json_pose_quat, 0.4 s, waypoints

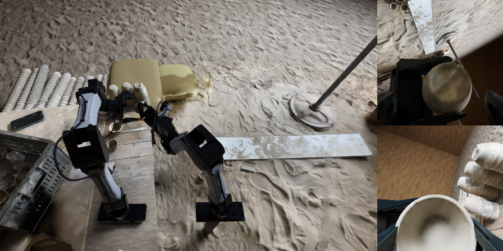R 420 137 703, 77 63 11, 28 -18 -94, 67. L 402 166 714, 30 -77 -56, 91 6 41, 97. Camera -187 -48 1427, 57 -3 -82, -2 -100 2
{"right": {"position": [0.420, 0.137, 0.703], "rotation": [0.614, -0.640, 0.188, -0.422], "gripper": 0.067}, "left": {"position": [0.402, 0.166, 0.714], "rotation": [0.441, 0.667, 0.580, -0.156], "gripper": 0.097}}

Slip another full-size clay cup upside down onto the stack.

{"right": {"gripper": 0.064}, "left": {"position": [0.416, 0.145, 0.705], "rotation": [0.448, 0.669, 0.579, -0.133], "gripper": 0.092}}
